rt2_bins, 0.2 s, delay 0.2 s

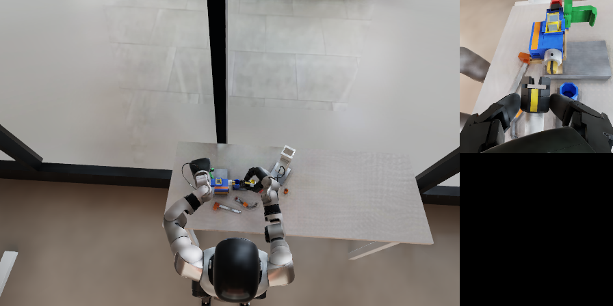R 371 -39 118, -26 69 -67, 97 17 -19, 32, tips -12 62 129, -13 103 126, -47 42 59. L 396 132 148, 4 -19 -98, 100 8 2, 24, tips 6 68 124, 7 99 130, 45 42 56. Camera -99 14 1254, 48 3 -88, 6 -100 1

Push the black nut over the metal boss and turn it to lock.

0 131 129 125 113 120 127 206 128 128 128 128 128 128 128 128 128 128 128 128 128 128 128 174 128 128 128 128 128 128 128 128 128
